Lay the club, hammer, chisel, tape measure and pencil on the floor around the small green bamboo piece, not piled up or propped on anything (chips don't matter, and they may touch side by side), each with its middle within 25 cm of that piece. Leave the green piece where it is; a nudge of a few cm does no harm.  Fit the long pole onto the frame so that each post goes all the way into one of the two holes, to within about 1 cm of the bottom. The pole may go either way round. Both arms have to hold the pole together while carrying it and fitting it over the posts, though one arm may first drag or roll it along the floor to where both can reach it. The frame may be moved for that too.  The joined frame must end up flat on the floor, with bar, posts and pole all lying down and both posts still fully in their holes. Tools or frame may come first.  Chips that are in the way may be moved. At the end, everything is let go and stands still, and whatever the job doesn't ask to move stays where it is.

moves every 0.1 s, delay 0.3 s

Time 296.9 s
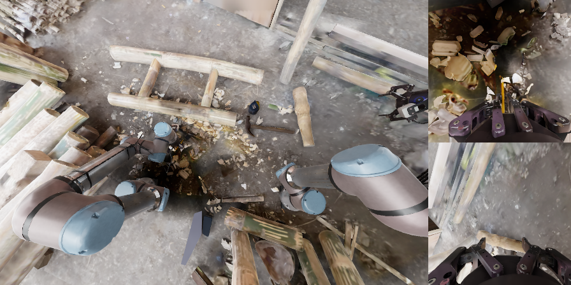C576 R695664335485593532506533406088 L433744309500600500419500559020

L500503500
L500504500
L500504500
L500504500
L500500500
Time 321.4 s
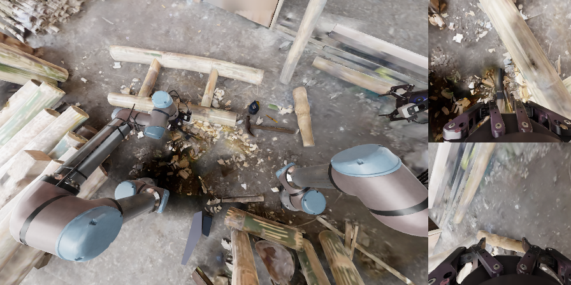C576 R695664335485593532506533406088 L442712331500600500565500576035

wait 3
L501509502
L501532504500499500500
L502561505500498500500
L501584502500497500500
L500594498500497500500
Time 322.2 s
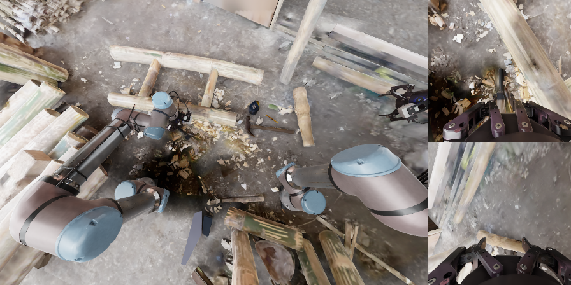C576 R695664335485593532506533406088 L442713330500600500565500576035

L499582494
L499559494
L499536495
L499519497
L500509498
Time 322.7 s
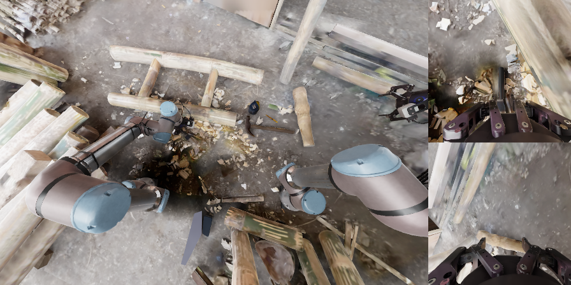C576 R695664335485593532506533406088 L442737331500600500563500578035

L500504499
hold
hold
hold
hold
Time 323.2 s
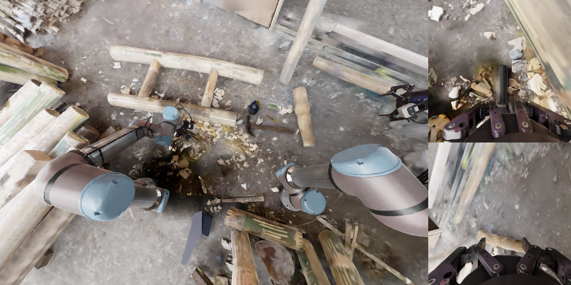C576 R695664335485593532506533406088 L442742330500600500562500578035

hold
L500499500
L500500500
hold
L500501501
L500502501
L500503501
L500503500
L500504500
L500504499
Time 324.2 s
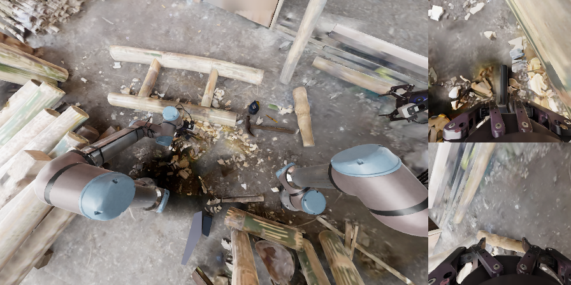C576 R695664335485593532506533406088 L442742330500600500562500578035

L500504499
L500504499
L500505499
L500505499
L500505500
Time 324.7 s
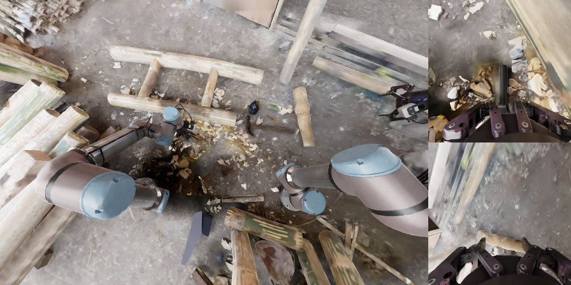C576 R695664335485593532506533406088 L442743330500600500562500578035

L500504500
L500504500
L499504499
L499504499
L499505499
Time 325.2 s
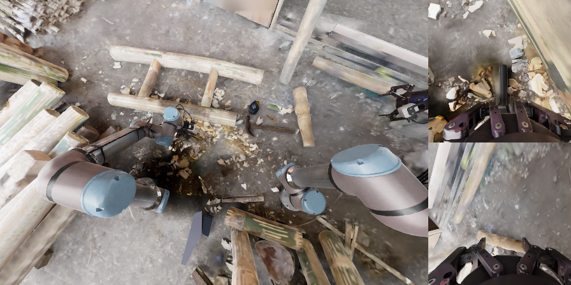C576 R695664335485593532506533406088 L442744330500600500562500578035

L499505499
L500504499
L500503500
L500502500
L500502500
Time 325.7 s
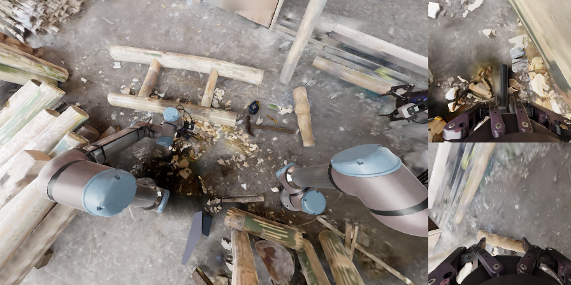C576 R695664335485593532506533406088 L442745330500600500562500578035

hold
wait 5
L499500499500499500465
L499500499500499500465
L499500499500499500465
hold
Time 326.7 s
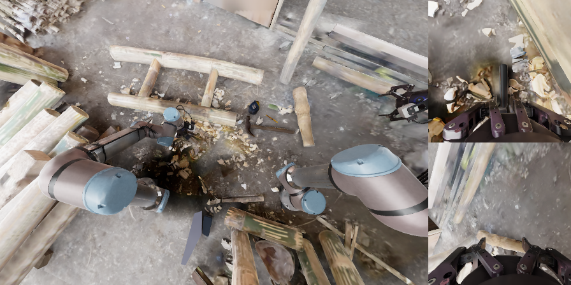C576 R695664335485593532506533406088 L442745330500600500562500578035

L500499500500500500478
L500499501500500500481
L500499501500500500481
L500499501500500500481
hold
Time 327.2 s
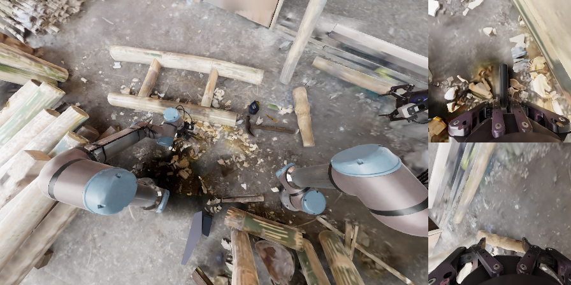C576 R695664335485593532506533406088 L442745330499600500562500579020

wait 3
L500494500
L500488500
L500477500
L500467499
L502456501
L505449502
L509441505
L514435507
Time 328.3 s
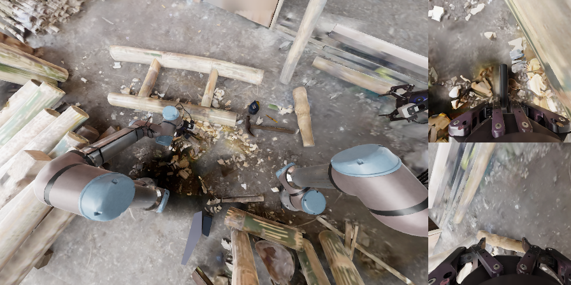C576 R695664335485593532506533406088 L442739330500600500562500579020

L517430509
L519427510
L520425511
L521424511
L516442508
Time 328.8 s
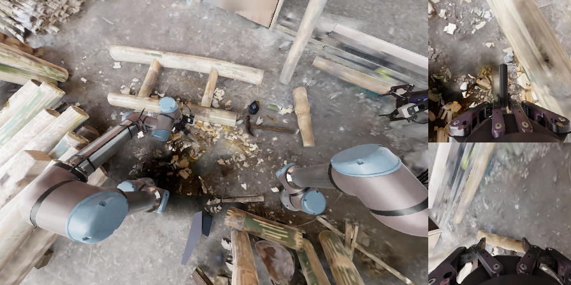C576 R695664335485593532506533406088 L445723332500600500562500579020

L511460505
L506478502
L503489500
L502496500
hold
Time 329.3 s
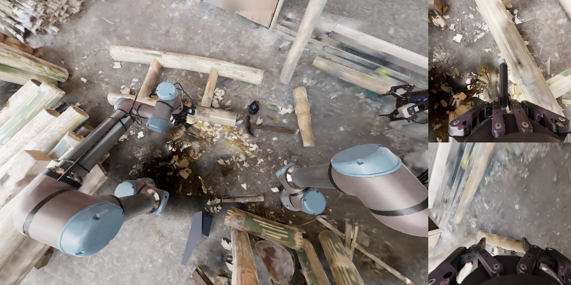C576 R695664335485593532506533406088 L450703335500600500562500579020

L500504499
L499505499
L499505499
L499505499
L499503500
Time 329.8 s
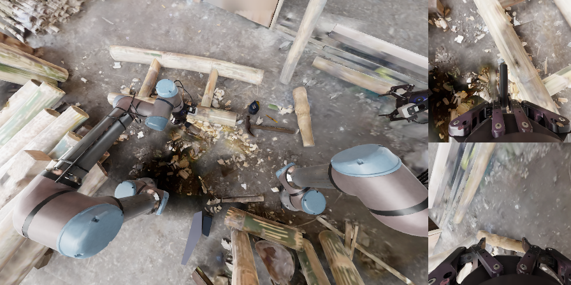C576 R695664335485593532506533406088 L451700335500600500562500579020

L499502500
hold
hold
hold
hold
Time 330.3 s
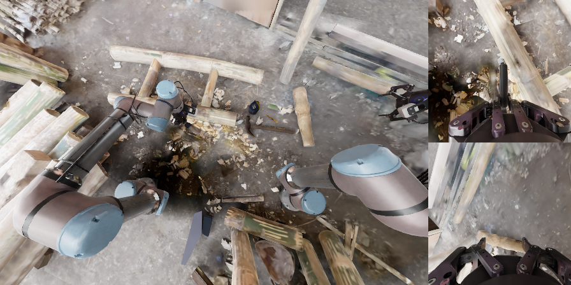C576 R695664335485593532506533406088 L451702335500600500562500579020

hold
L502498504
L509495513501500499490
L520491528503499498490
L534487545505499497490
L550483562508498495490
L565481579510497494490
L580480591511497492490
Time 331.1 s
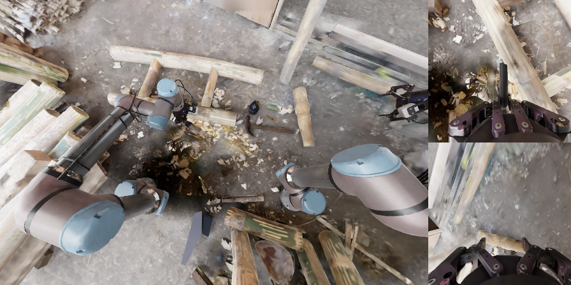C576 R695664335485593532506533406088 L452701338500600501562499579020

L595482601512496491490
L577487579510497492490
L587490581510497491490
L598494582511497490490
L580496565509498492490
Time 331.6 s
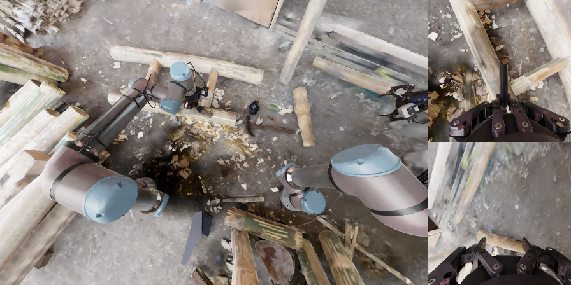C576 R695664335485593532506533406088 L474695365507599512558486580020

L594499569509497490490
L605504569510497489490
L586505554508498491490
L598509555509498489490
L606514552509498488490
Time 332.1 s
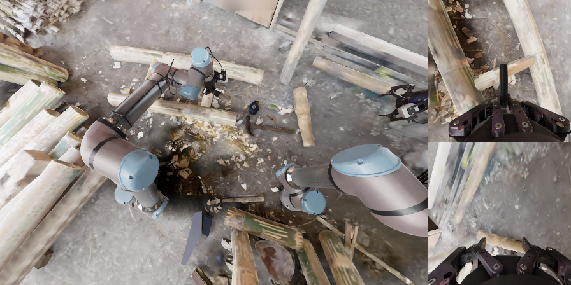C576 R695664335485593532506533406088 L500694386515596522554473580020

L617519550509498486490
L594516537507498488490
L596520530507498488490
L593522523506498488490
L594524518506499487490
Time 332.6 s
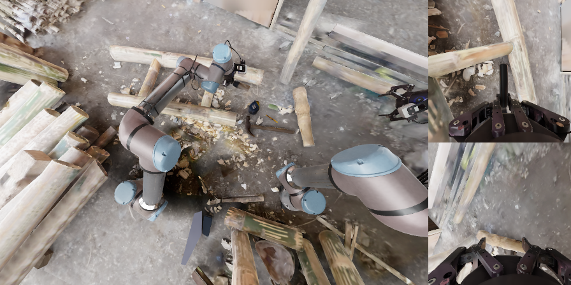C576 R695664335485593532506533406088 L531697403526591531548460578020

L591525513506499487490
L581524507505499488490
L567521503504500490490
L549516500503500493490
L532511499502500495490
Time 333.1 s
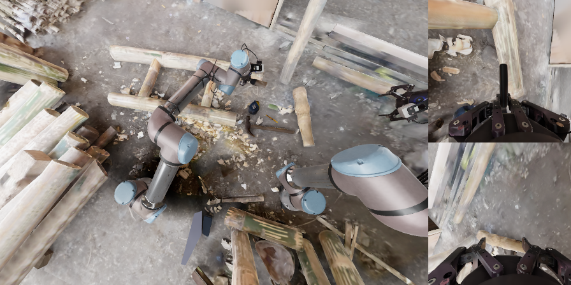C576 R695664335485593532506533406088 L555703409536586536542451576020

L519506498501500497490
L511503498
L506501498
L504500498
L503500498
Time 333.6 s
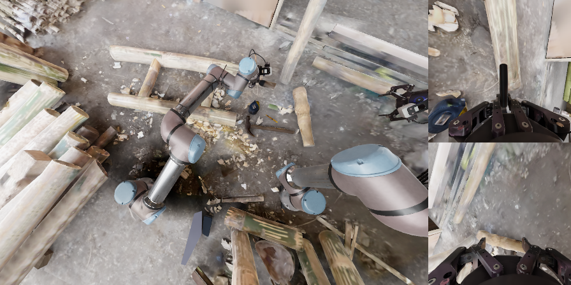C576 R695664335485593532506533406088 L569708410541582539538445575020

L503500499
L502500499
hold
hold
hold
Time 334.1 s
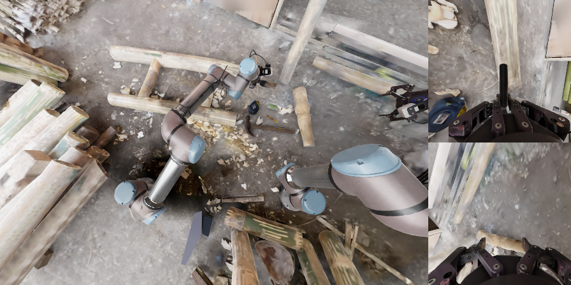C576 R695664335485593532506533406088 L570708409542582539538445575020

hold
L500531501498500502490
L500589501495500506490
L499618500493500507490
L498605499494500507490
L498575499496500505490
L498543499498500503490
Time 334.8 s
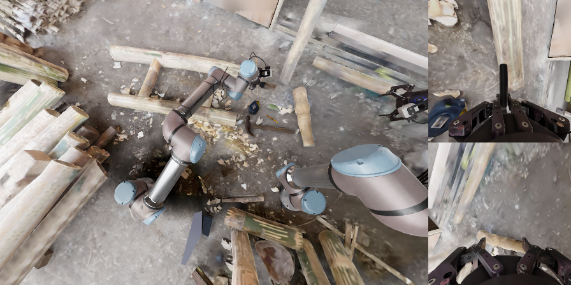C576 R695664335485593532506533406088 L570716409541583538539447575020

L499522500
L499510500
L500505500
hold
hold
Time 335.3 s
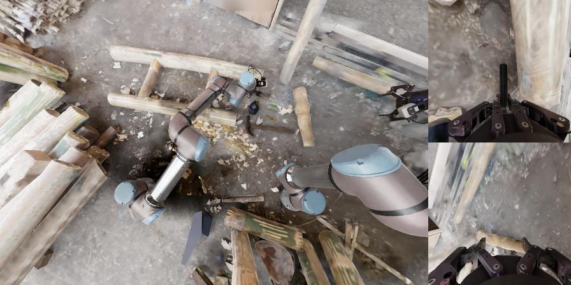C576 R695664335485593532506533406088 L570738409537587534541452578020

hold
L500498500
L500498500
hold
hold
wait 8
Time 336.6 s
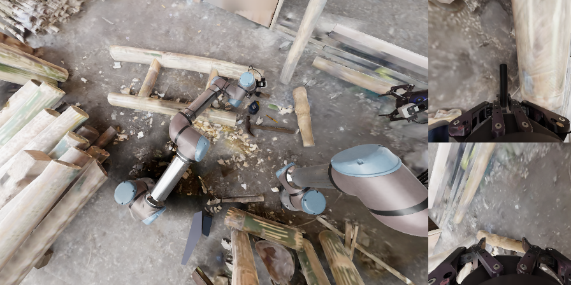C576 R695664335485593532506533406088 L570738409536587534541452578020

hold
L500502500
L500503500
L500504500
L500504500
L500505500
L500506500
L499507500
L499507500
L499508500
L499508500
L500508500
L500508500
L500508500
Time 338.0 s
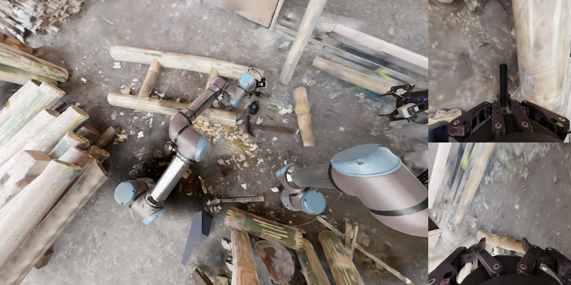C576 R695664335485593532506533406088 L570739409537587534541452577020

L500508500
L500508500
L499508500
L499508500
L499509500
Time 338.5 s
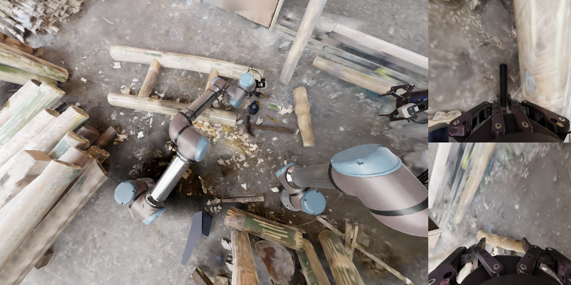C576 R695664335485593532506533406088 L570740409537586534541452577020

L499510500
L499510500
L500500500
hold
hold
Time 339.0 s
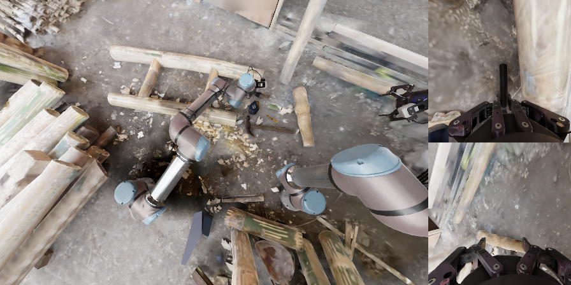C576 R695664335485593532506533406088 L570740409537586535541452577020

hold
hold
hold
L500502500501500499517
L500502500501500499517
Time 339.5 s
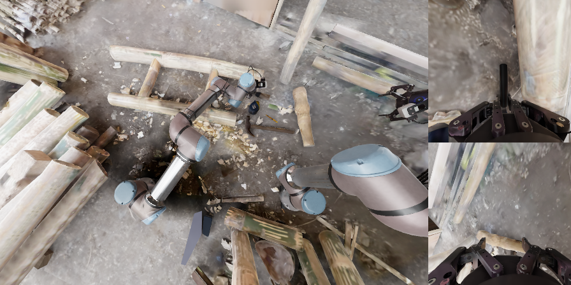C576 R695664335485593532506533406088 L570740409537587534541452578020

L500502500501500499517
L500499500500500500517
L500495500500500500512
L500493500
L498470499
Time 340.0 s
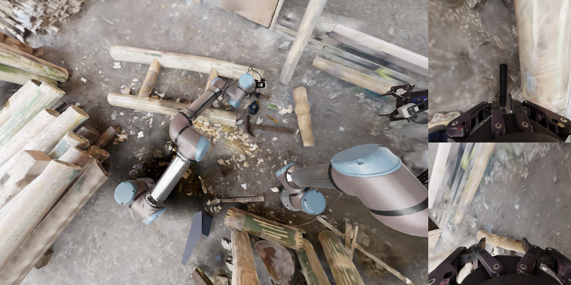C576 R695664335485593532506533406088 L570741409537586535541452577037

L496448499501500499500
L484432494501500499507
L472424488501500499507
L460422483501500499513
L466439485501500499513
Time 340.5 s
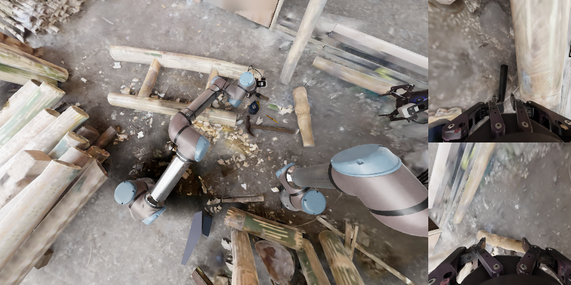C576 R695664335485593532506533406088 L570733409537586535541451577037

L461440483500500500508
L457440482500500500513
L452434479500500500508
L447429477500500500513
L458444482500500500513
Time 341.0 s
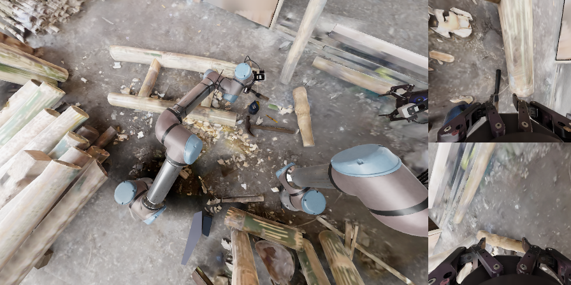C576 R695664335485593532506533406088 L559714404538586535540451577050

L457442481500500500507
L455441481500500501512
L451435479499500501507
L447429477499500501512
L458444482499500500513
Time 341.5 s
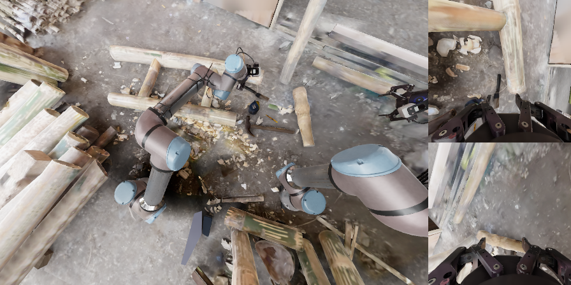C576 R695664335485593532506533406088 L547697399538586535540450577062

L457443481500500500508
L455441480500500500513
L451435478500501500508
L447430477500501500513
L458445482500501500513
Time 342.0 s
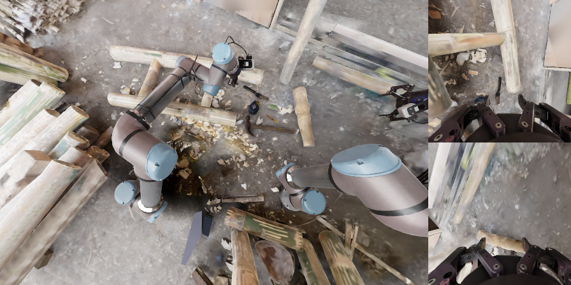C576 R695664335485593532506533406088 L532678393537586535540451577075

L457443481499500501507
L469459486499500501506
L478471490
L487483494
L493491497
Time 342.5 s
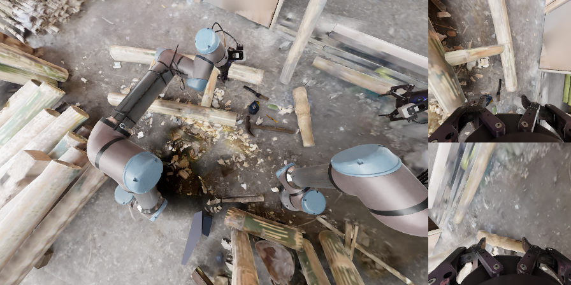C576 R695664335485593532506533406088 L519660387537586535541451577087

L496494498
L498497499
L500498500
hold
hold
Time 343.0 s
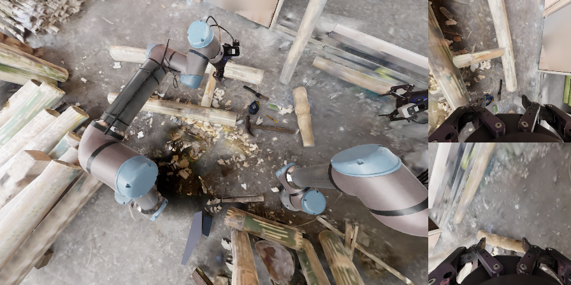C576 R695664335485593532506533406088 L515656386537587534541452578087

hold
L501502501
L501502500
L501503500
L501503500
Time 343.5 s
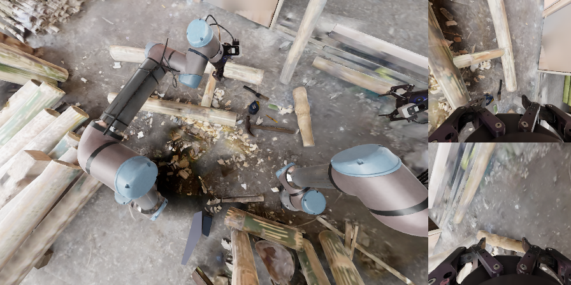C576 R695664335485593532506533406088 L515655386537586534541452577087

L501502500
hold
hold
hold
hold
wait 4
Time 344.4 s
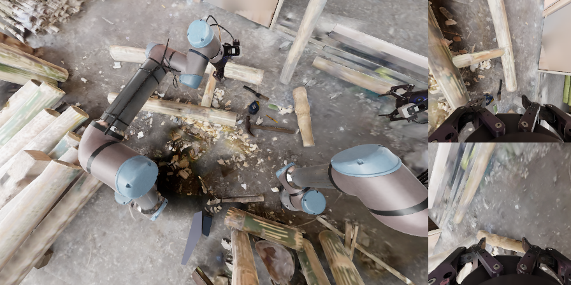C576 R695664335485593532506533406088 L516656386537587534541452577087

hold
hold
hold
hold
hold
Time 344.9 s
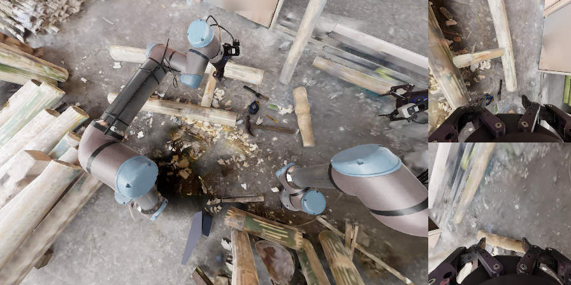C576 R695664335485593532506533406088 L515656386537587534541452578087

hold
hold
hold
hold
hold
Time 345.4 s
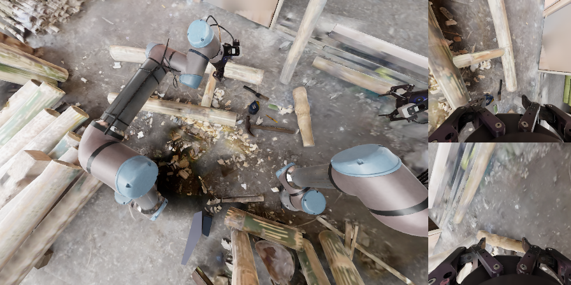C576 R695664335485593532506533406088 L515656386537587534541452578087

done
